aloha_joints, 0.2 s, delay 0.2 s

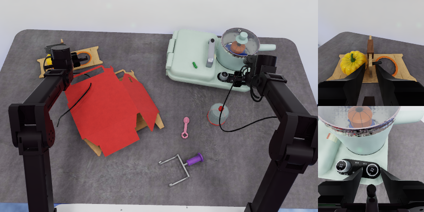R joints -9 121 92 -21 -3 -5, 547 -386 70, 62 -5 -78, -7 -100 1, 51. L joints 2 142 111 -1 -13 -9, 667 358 58, 81 25 -52, 30 -96 0, 27. Camera 0 2 850, 48 -4 -88, -2 -100 3
[0.034, 2.478, 1.944, -0.025, -0.231, -0.154, 0.31, -0.159, 2.104, 1.611, -0.373, -0.049, -0.086, 0.58]

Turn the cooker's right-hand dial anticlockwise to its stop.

[0.034, 2.478, 1.944, -0.025, -0.231, -0.154, 0.29, -0.159, 2.102, 1.610, -0.366, -0.050, -0.082, 0.56]
